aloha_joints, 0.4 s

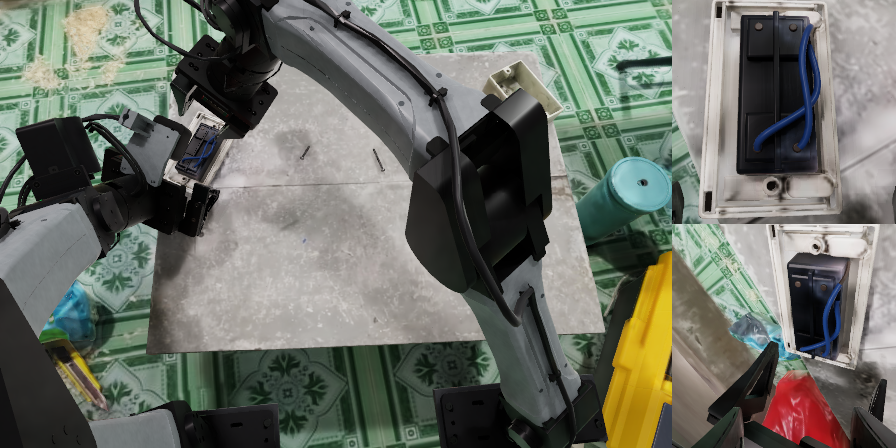R joints 35 137 127 -63 -28 69, 386 167 109, -5 53 -84, -50 -74 -44, 49. L joints 15 92 39 -9 28 36, 339 217 27, 52 -34 -78, -48 -87 6, 97. Camera 75 47 640, 29 -6 -95, -8 -100 4
[0.270, 1.613, 0.684, -0.154, 0.496, 0.629, 0.99, 0.612, 2.383, 2.221, -1.104, -0.487, 1.210, 0.50]

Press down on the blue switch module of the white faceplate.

[0.314, 1.440, 0.759, -0.343, 0.511, 0.667, 1.00, 0.583, 2.274, 2.191, -1.168, -0.472, 1.177, 0.61]
